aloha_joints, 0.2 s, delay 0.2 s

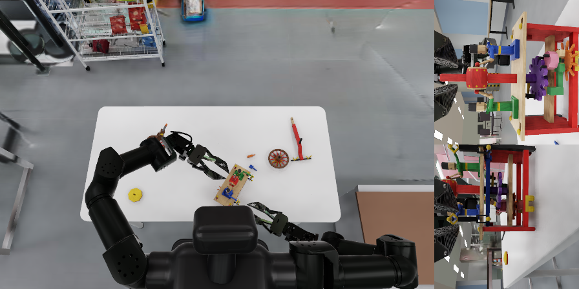R joints -23 -83 93 -120 154 38 10, 232 -112 143, 50 83 -23, -86 51 -2, 18. L joints -84 36 -120 -78 -109 32 66, 354 -17 209, -49 -83 -26, 87 -50 -1, 24. Camera 29 1 1346, 37 1 -93, 1 -100 -1
[-1.464, 0.636, -2.096, -1.361, -1.910, 0.556, 1.147, 0.26, -0.403, -1.454, 1.629, -2.087, 2.687, 0.671, 0.183, 0.19]

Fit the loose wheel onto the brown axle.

[-1.469, 0.649, -2.087, -1.346, -1.897, 0.567, 1.175, 0.26, -0.401, -1.456, 1.631, -2.087, 2.685, 0.671, 0.178, 0.19]
